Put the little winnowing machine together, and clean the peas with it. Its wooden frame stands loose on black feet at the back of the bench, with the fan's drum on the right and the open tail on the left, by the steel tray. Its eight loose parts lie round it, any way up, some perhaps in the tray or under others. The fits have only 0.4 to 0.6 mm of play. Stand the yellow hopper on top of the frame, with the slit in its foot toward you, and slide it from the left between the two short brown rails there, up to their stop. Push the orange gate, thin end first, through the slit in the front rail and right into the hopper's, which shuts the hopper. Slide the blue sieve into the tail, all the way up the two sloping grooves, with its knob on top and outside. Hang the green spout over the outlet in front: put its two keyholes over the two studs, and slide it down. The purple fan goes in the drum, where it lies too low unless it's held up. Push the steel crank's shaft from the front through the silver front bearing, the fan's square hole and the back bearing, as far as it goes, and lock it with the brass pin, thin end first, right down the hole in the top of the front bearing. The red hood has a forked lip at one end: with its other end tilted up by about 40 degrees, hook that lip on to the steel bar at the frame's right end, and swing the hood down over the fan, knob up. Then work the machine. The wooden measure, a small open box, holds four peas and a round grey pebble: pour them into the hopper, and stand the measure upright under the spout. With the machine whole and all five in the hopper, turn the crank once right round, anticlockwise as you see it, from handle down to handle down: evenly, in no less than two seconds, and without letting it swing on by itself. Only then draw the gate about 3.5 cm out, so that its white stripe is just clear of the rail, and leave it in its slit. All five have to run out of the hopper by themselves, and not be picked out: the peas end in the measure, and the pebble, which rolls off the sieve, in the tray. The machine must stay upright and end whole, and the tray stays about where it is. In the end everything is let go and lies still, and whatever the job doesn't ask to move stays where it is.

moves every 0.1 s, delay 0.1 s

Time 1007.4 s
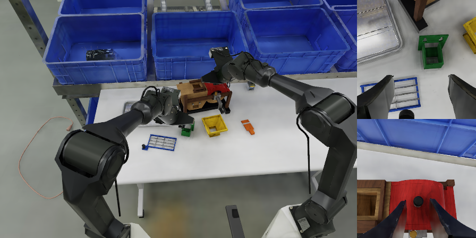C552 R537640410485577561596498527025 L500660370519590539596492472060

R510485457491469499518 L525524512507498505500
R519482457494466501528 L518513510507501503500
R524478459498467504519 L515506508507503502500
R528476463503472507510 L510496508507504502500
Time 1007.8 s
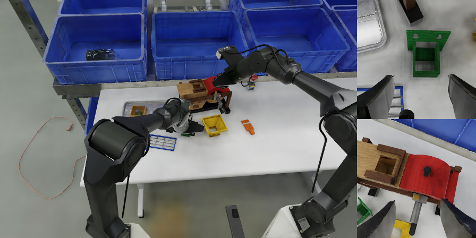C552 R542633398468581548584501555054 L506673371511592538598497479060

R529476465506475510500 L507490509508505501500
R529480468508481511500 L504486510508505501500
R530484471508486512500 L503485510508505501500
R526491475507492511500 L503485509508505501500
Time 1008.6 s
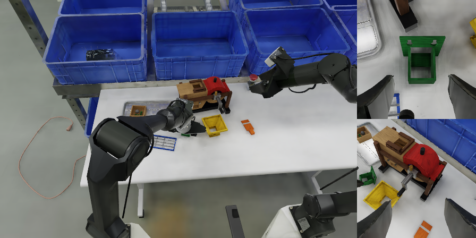C552 R566621382446567552565493576059 L508673373511590542597499476060

R494505495495499508500 L500496501
R490505497494499508500
R490506497494499508500
R490506498494499508500
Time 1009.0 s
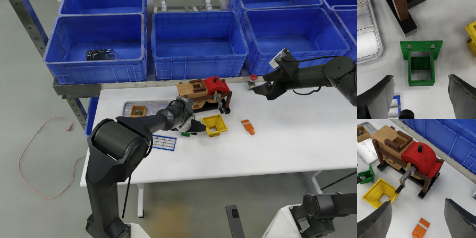C552 R567620381446566553565492576059 L508672373511589544597500475060

R490506498494499508500
R491505499494499507500
R494505500495499505500
R496504500497499503500
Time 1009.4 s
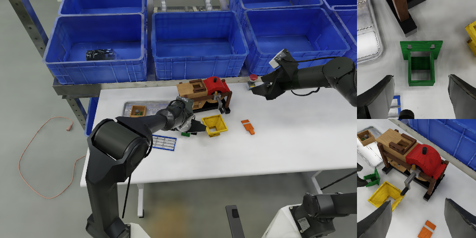C552 R566621380443565551565498576059 L508672373511589544597500475060

R498502500
hold
hold
hold
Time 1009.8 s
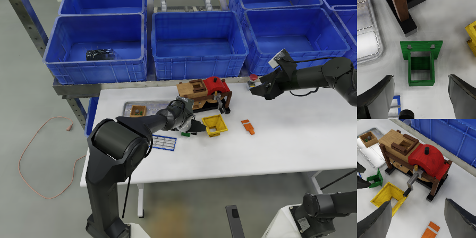C552 R565621380441564549565500576059 L508672373511589544597500475060

hold
L502505501
L504510503501499500500
L504515506
L504519508
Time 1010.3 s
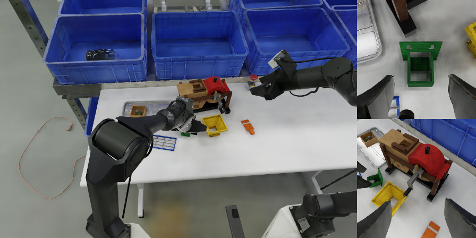C552 R565622380441564549564500576059 L509672374511589544597499476060

L503519508
L503517508
L502513507
L501511506
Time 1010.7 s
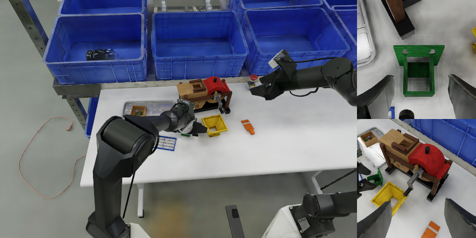C552 R565622380441564549564500576059 L510678375511589544597500476060

L499508505
L499505504
L498504503
L498503502
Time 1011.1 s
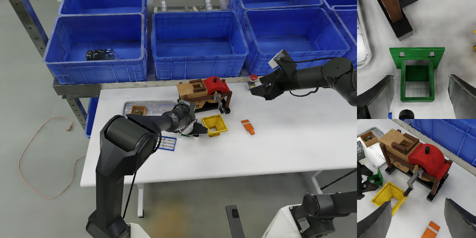C552 R565622380441564549564500576059 L510679376511589545597500476060

L498503502
L498503502
L499503502
L499502501
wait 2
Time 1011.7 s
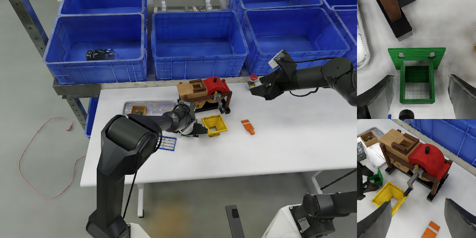C552 R565622380441564549564500576059 L510680376511589544597500476060

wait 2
L500500500500500500463
L500500500500500500463
L500500500500500500476
L500500500500500500490
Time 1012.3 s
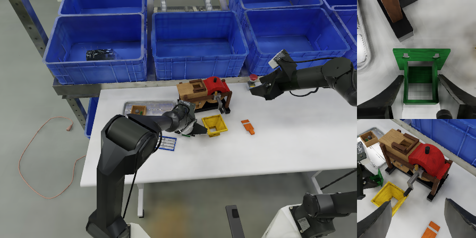C552 R565622380441564549564500576059 L510680377511589545597500476034

L500500500500500500490
L500500500500500500490
L500489500
L500479500
L499468500502499499490
L499460499504497497490
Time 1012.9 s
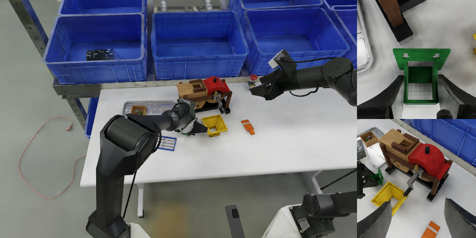C552 R565622380441564549564500576059 L510677377511588545597500475034

L494463502506489498490
L490466505507482499490
L495470510510476500490
L504471514513475501490
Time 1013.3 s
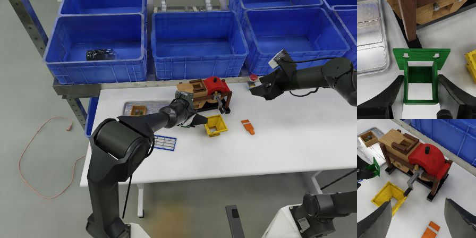C552 R565622380441564549564500576059 L508666379507585552599499489034

L515475516518474500490
L519483517520475500490
L522495512520479500490
L523501509519484501490
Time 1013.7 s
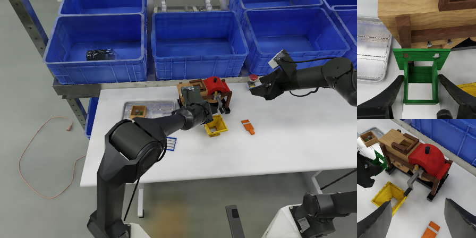C552 R565622380441564549564500576059 L515660385493574567599496514034

L518511504513490504490
L512517501507494507490
L502516504504497509490
L494512508502498510490
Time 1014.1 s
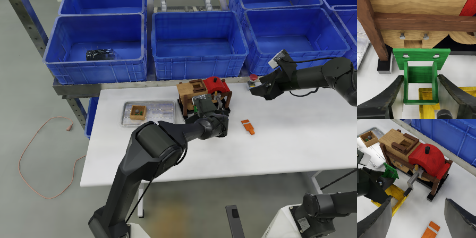C552 R565622380441564549564500576059 L524666386489566574597492522034

L491509510502498508490
L488509511501497507490
L489509505500498507490
L491508500500499506490
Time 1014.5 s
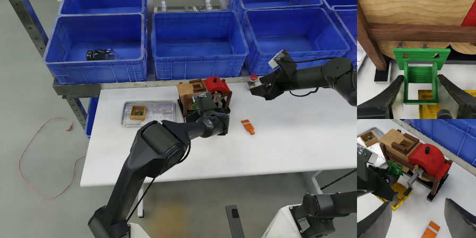C552 R565622380441564549564500576059 L524667391486564575597494524034

L493506497500500506490
L494503496500499506490
L492501496500499506490
L492501496500499507490
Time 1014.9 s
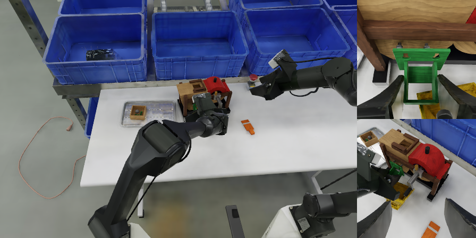C552 R565622380441564549564500576059 L524669391486565575597494523034

L492501496500499506490
L493501497500499505490
L495500498500499504490
L495500499500499503490
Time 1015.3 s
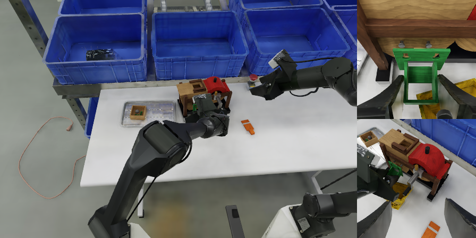C552 R565622380441564549564500576059 L523669390484564575597497524034

L497500500
L499498501
L500497501
L500498501
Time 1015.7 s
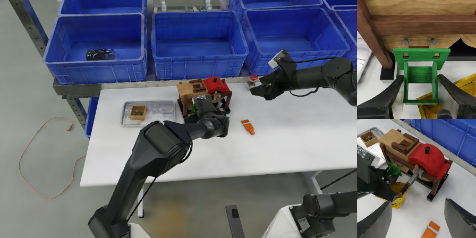C552 R565622380441564549564500576059 L522670390482564574597500524034

L500498501
L500498501
L500498501
L500498501
L500498501
L500498501
hold
L499498502
L499499502501499499490
L499499504
L498499507
L498500508
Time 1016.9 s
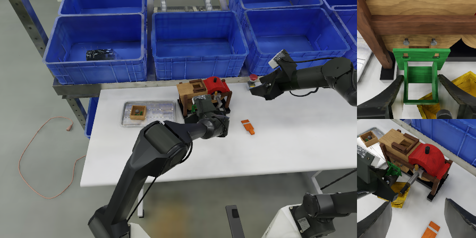C552 R565622380441564549564500576059 L522670390482564574597499524035

L498499508
L499498507
L499498506
L500498505
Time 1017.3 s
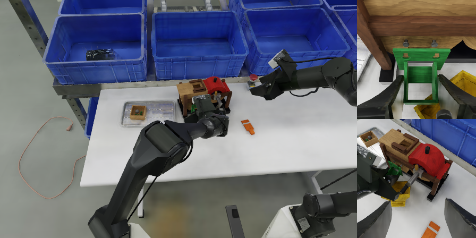C552 R565622380441564549564500576059 L522670391481564574597499525035

L500498504
L500498504
L500498504
L500498503
L501498502
L502498501
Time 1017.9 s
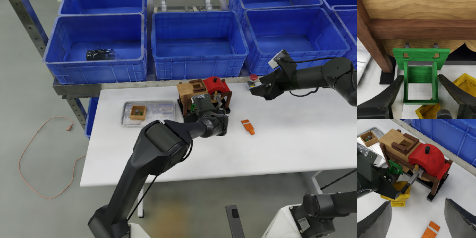C552 R565622380441564549564500576059 L521670392481564574597499525035

L502498501
hold
hold
hold
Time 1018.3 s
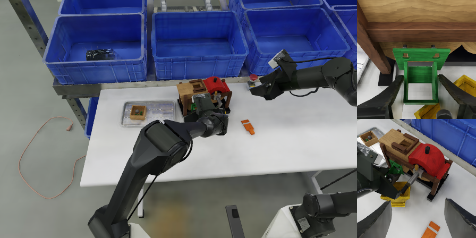C552 R565622380441564549564500576059 L522670392482564575597499524035

hold
L499501501
L497502501
L497502502
L498502502
L498502502
L498502502
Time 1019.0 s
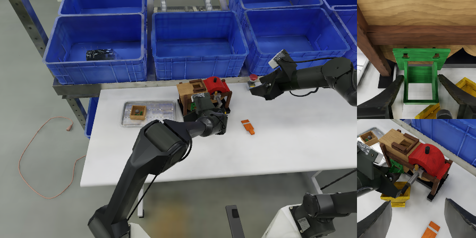C552 R565622380441564549564500576059 L521670393482564575597499524035

L499501502
L499501503
L499500502
L499501502
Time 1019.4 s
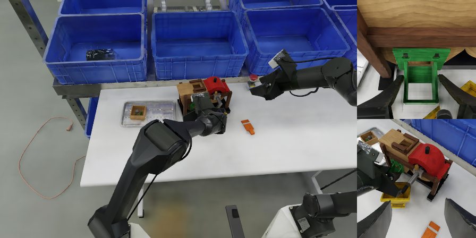C552 R565622380441564549564500576059 L521670394482564575597499524035

hold
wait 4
L500500501
L500500502
L499500503
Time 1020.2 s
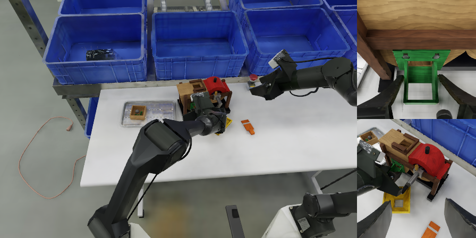C552 R565622380441564549564500576059 L521670394482564575597499524035

L499501502
L499501502
hold
hold
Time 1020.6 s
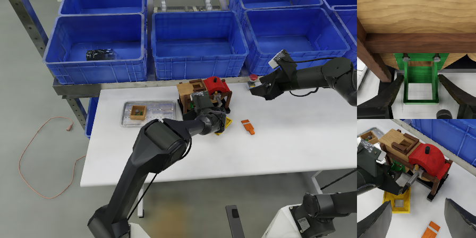C552 R565622380441564549564500576059 L520670395482564575597499524035

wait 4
L500501500
L500502500
L500503500
L500503500
L500502500500500499514
L499501500500500499505
hold
hold
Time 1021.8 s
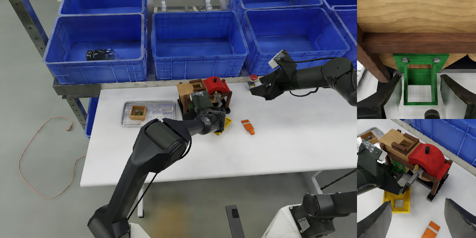C552 R565622380441564549564500576059 L520671396483564575597498524041

L500501498
L500501498
hold
L500501499
